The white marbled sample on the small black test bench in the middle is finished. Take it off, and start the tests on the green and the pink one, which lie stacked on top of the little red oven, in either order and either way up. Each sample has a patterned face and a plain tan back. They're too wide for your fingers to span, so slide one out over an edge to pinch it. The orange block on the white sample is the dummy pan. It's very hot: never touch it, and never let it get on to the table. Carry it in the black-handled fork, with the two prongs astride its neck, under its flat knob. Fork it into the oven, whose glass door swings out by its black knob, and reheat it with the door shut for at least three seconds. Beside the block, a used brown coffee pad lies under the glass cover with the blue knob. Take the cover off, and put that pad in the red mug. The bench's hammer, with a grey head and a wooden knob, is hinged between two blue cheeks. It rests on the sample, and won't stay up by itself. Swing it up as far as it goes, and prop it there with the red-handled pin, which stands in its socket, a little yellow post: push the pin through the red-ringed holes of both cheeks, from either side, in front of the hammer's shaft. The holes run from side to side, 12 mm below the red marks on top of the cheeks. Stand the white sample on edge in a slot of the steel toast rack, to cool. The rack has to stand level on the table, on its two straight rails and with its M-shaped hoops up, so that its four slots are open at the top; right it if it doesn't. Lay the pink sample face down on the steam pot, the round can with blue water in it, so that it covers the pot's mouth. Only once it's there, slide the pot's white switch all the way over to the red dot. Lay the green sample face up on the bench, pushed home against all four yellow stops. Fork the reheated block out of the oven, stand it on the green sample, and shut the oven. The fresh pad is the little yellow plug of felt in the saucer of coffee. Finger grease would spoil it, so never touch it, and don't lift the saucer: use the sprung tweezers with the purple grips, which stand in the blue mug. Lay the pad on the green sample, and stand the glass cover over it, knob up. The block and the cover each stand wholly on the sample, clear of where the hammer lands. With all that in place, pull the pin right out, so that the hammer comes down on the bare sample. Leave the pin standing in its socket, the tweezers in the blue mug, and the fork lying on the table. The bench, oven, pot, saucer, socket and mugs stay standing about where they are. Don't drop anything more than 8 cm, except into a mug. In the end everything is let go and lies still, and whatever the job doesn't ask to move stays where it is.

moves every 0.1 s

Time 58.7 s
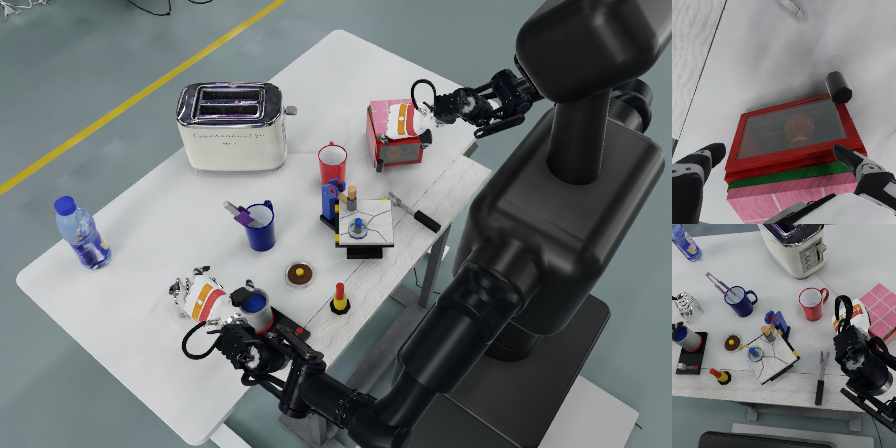C554 R547756498504597525401500516078e634695490 L449749400526555579410484541079e520719314

Re504509495 L526495513494516508487
Re505511494 L526494513495516507490
R502502498 L525494513495516508487
R501501499 L525494514495517508491
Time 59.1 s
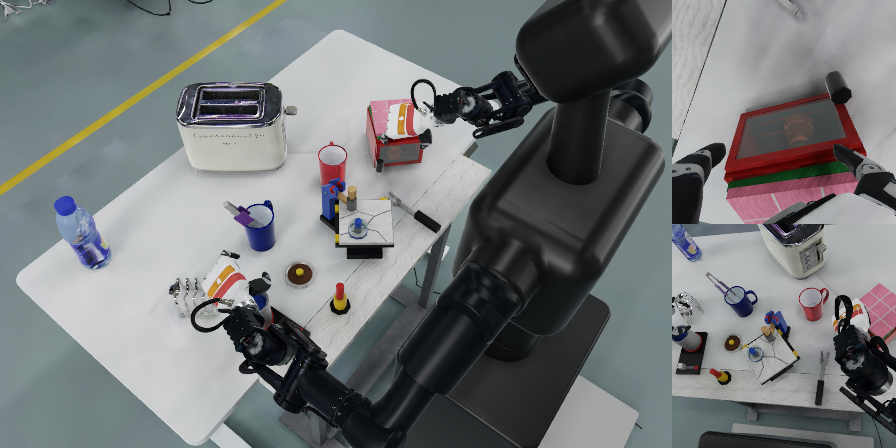C554 R546755498503597525401500515078e634697489 L461748406537565567425479562059e517716312

L526494515495517508487
Re504508495 L525493515496516508490
Re504509495 L525493515496516508490
R502503498 L525493514495516508493
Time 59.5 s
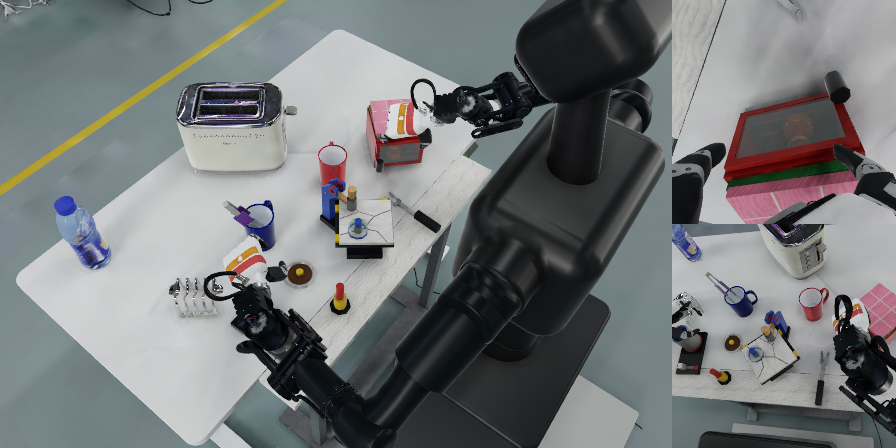C554 R546755498503597525401500515078e635699488 L472747412544573552444477580042e513714313

R502502499 L525493515495516508495
L525493515496517508500
L525492516496517508500
L525492516496516508500
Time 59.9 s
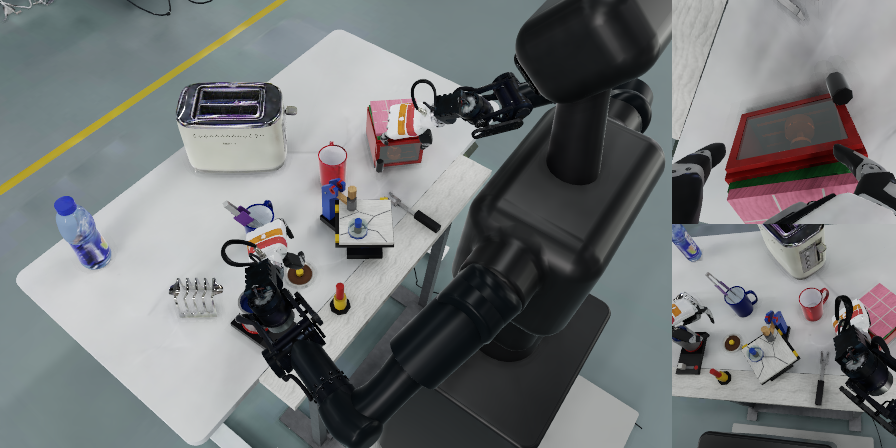C554 R547756497504597525401500515078e635700488 L484746418546582535468479592039e508711317

L525491516496516508500
L525492516496517509500
Re502505497 L525491517496517509500
Re502505497 L526491517496516508500
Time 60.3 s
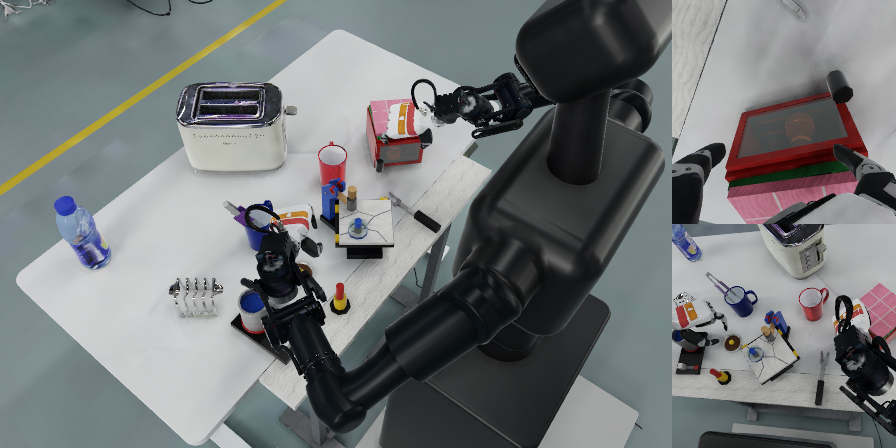C554 R547756498504597525401500515078e635700487 L495744423542589517493484599039e503708323

L527490518497517508500
L527491518497517508500
L526490519496517508500
L527491519496517507500e484484529
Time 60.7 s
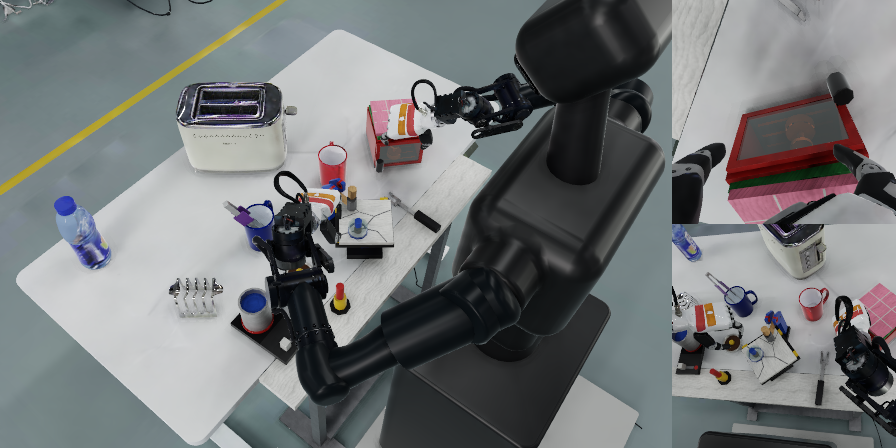C554 R547756497504597525401500515078e636701487 L507743429535594500519493598039e498705332

L515492513499509504500e488485517
L510490512500508505500
L514495510498510506500
L517494511498510505500
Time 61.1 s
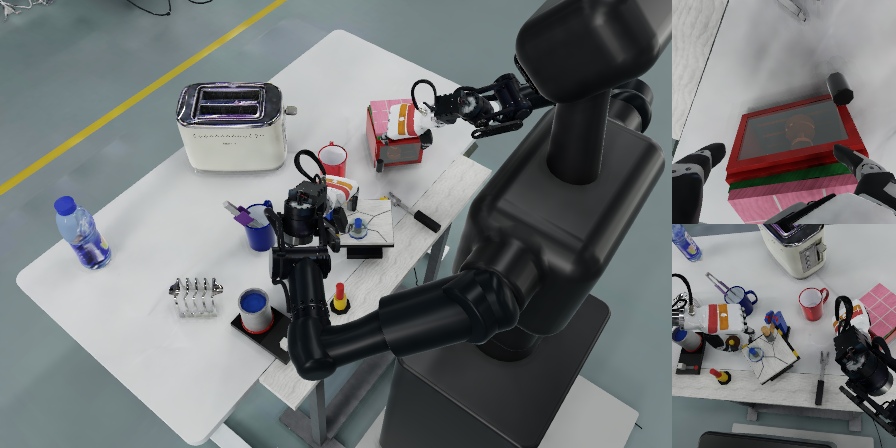C554 R547756497504597525401500515078e636701487 L513741433528596493533497594039e494700339

L510496508499506503500
L505502505500503501500e495490508
L503507503499502501500e495490505
L498505503
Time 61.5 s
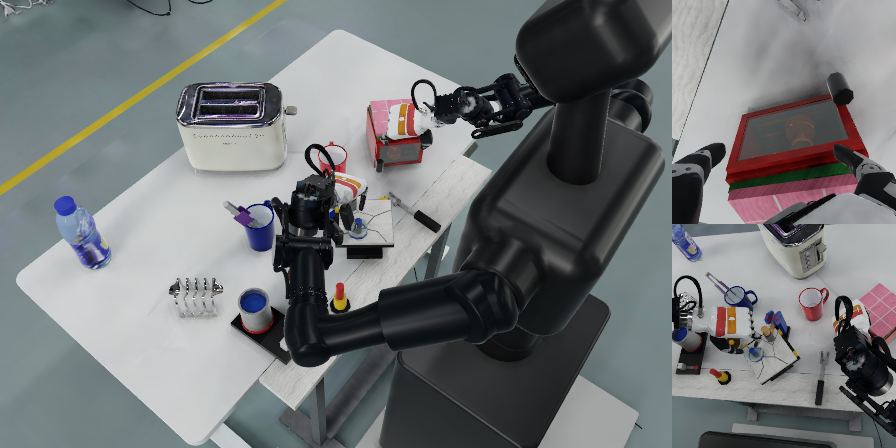C554 R547756497504597525401500515078e636701487 L515742435526596490538499593039e493698343

L500504503500501501500
L502506502
L503505502500502501500
L503506502e497494504
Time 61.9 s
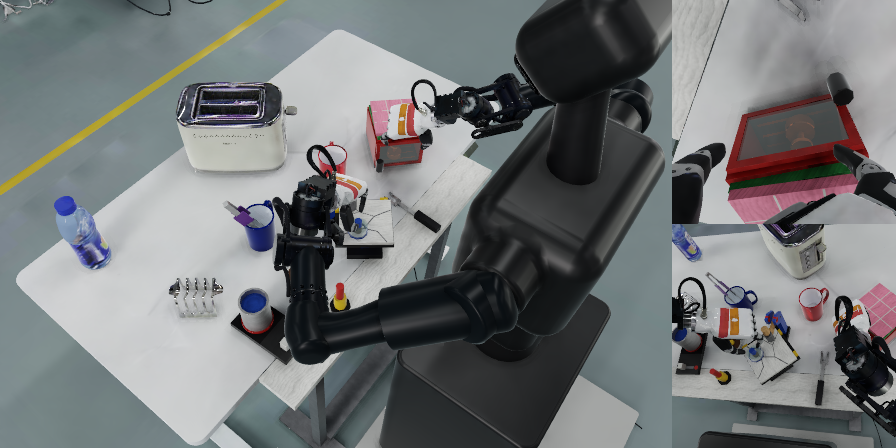C554 R547756497504597525401500515078e636701487 L516745435525596489540500592039e493698344

L503505502e497493504
L498500503
L498499501
hold
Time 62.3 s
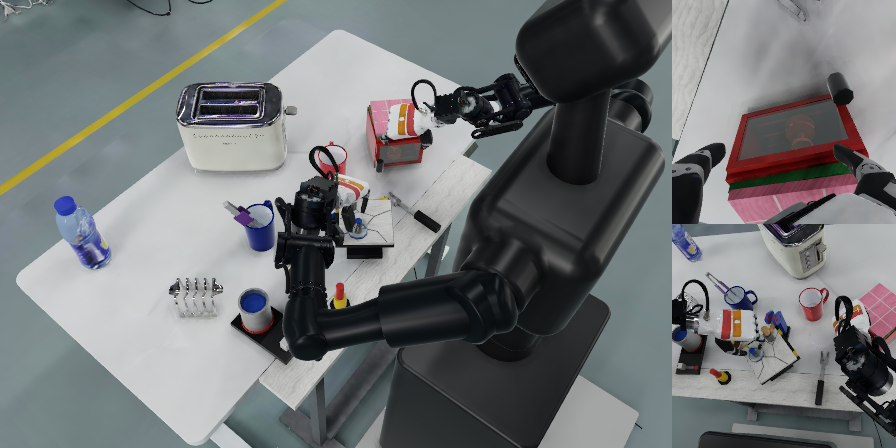C554 R547756497504597525401500515078e636701487 L517746435524596489540500592039e492696345

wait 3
L499503501
L499506501
L500507500
L502507500
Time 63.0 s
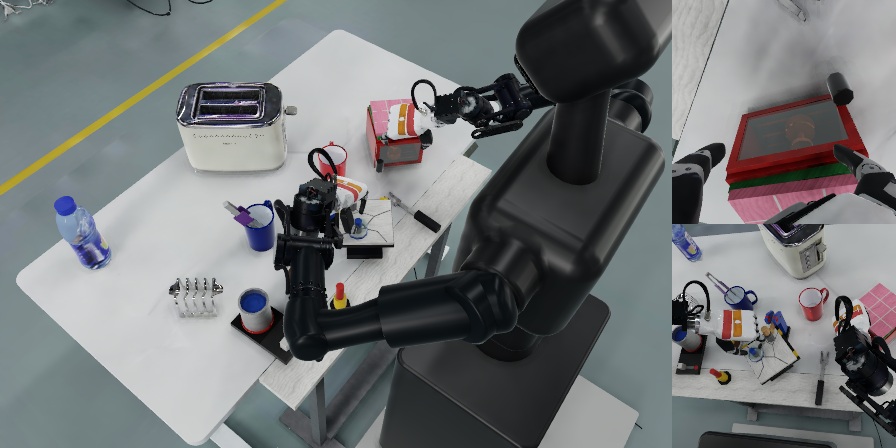C554 R547756497504597525401500515079e636701487 L516748436524596490539500592039e493697345

L501507500
L501507500e498496503
L501505500e498494503
L497499502501501501464
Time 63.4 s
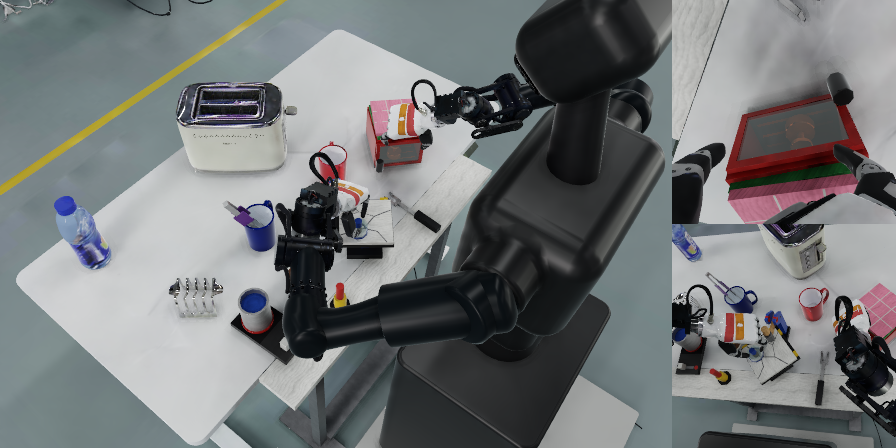C554 R547756497504597525401500515079e636701487 L517750436525596489540500592027e492696346

L498499501500501500464
L499500500500500500489
L500500500500500500489
L501500500500500500489
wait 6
L500485497
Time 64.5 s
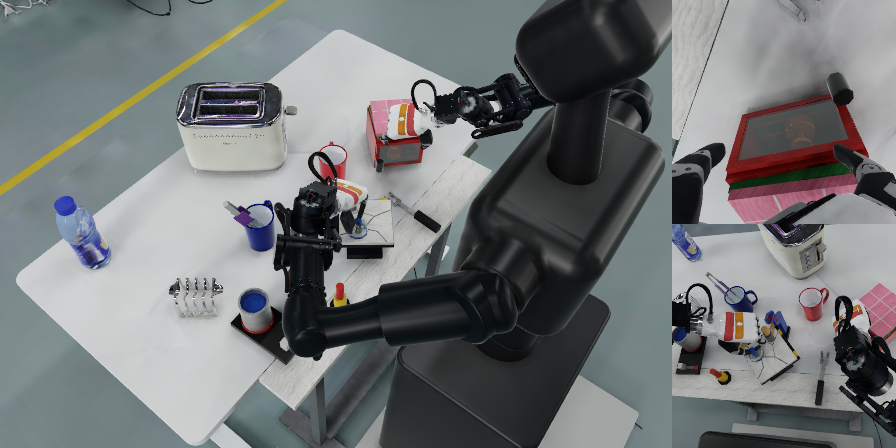C554 R547756497504597525401500515079e636701487 L516749435525596489540500591015e492695345

L501471494
L499478481500498501490
L499493468
L499501460499497500490
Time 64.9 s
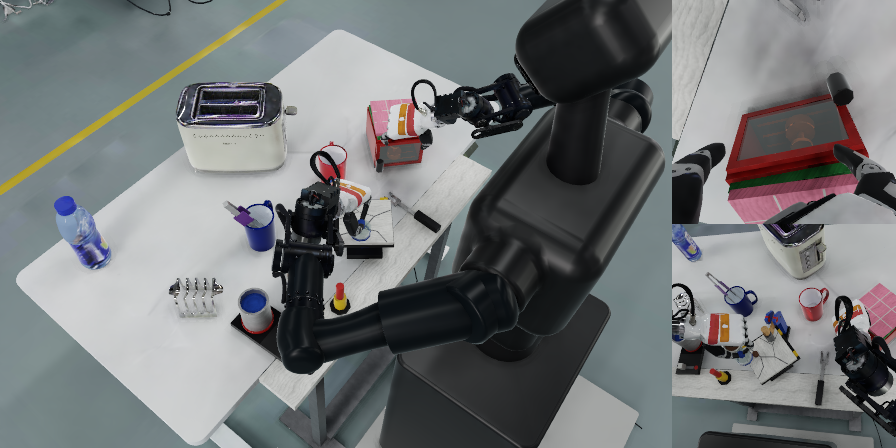C554 R547756497504597525401500515079e636701487 L517742427524596490539500592015e491692336

L498501474
L497504474499497500490
L498505469500497500490
L497507462500497500490
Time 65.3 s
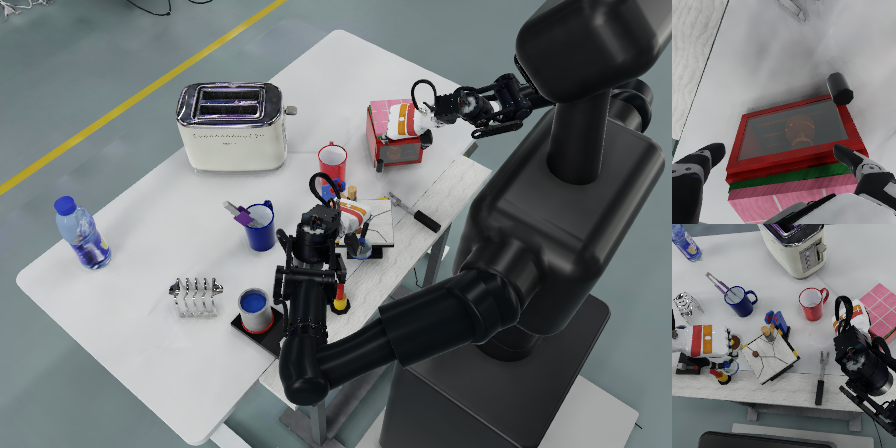C554 R547756497504597525401500515079e636701487 L517743415525596491536499593015e493689324

L497506474
L496507474499497500490
L496508469500496500490
L494511462499495501490
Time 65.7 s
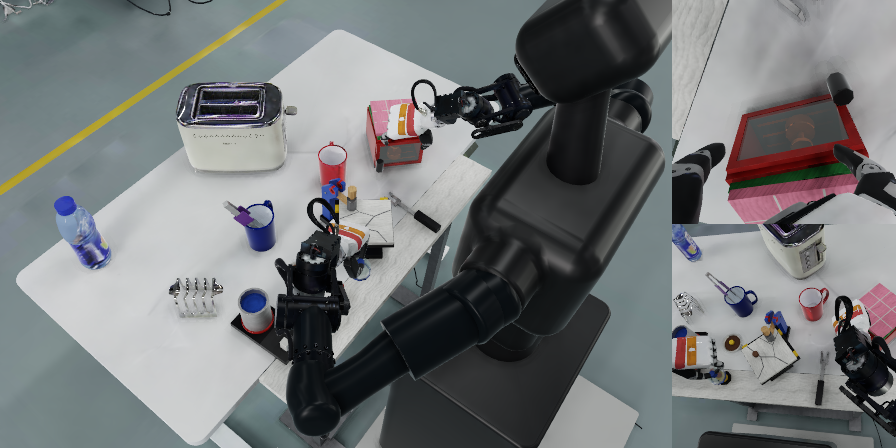C554 R547756497504597525401500515079e636701487 L516745404525596493532499595015e496685313

L495509474498497501490
L493511475498497500490
L492513472500496500490
L490517465499495500490
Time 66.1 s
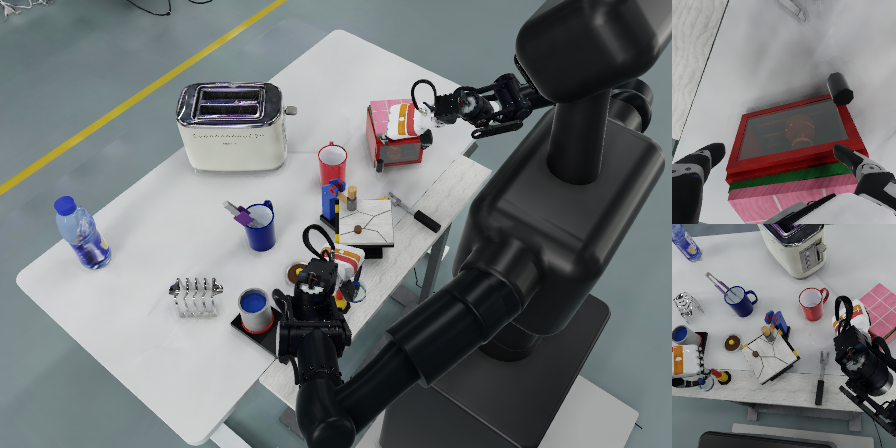C554 R547756497504597525401500515079e636701487 L513749394525597494527499596015e500681306

L493512476499496500490
L489516480498496500490
L484521480499495500490
L481526476499494500490
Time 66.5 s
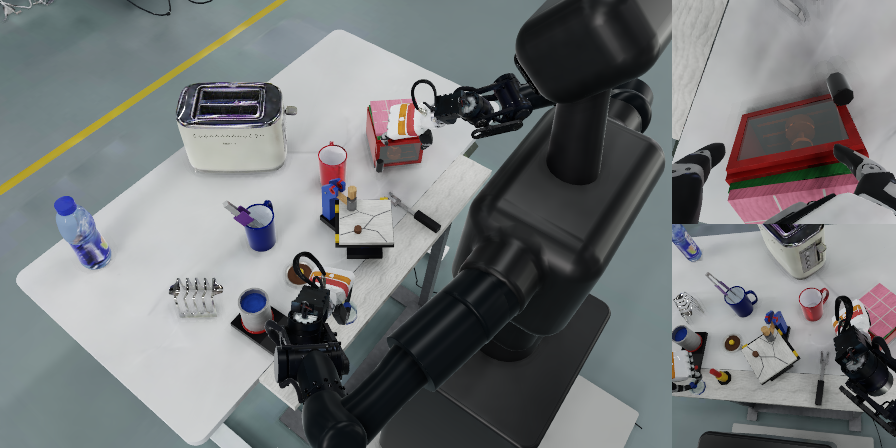C554 R547756497504597525401500515079e636701487 L508756385525597495521500598015e502679302

L488517484499496499490
L491518492499498499490
L491520498500498500490
L492521498
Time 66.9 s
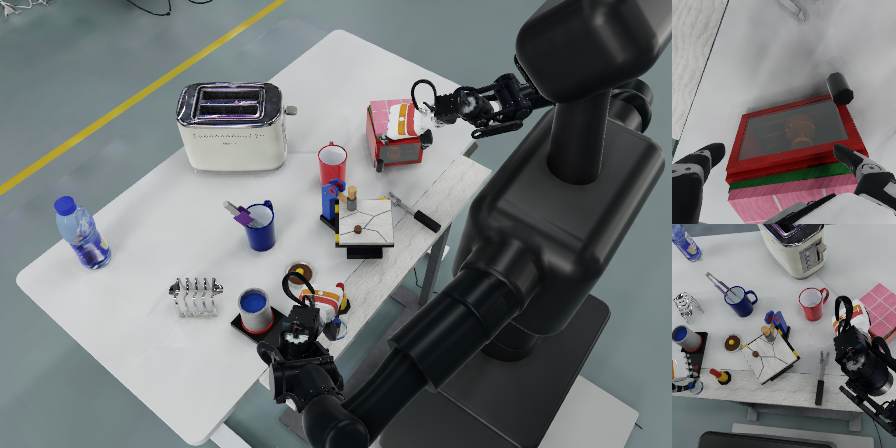C554 R547756497504597525401500515079e636701487 L503764382526596495517501599015e503682302

L494517500501498500490
L495514500
L498509499
L500508500
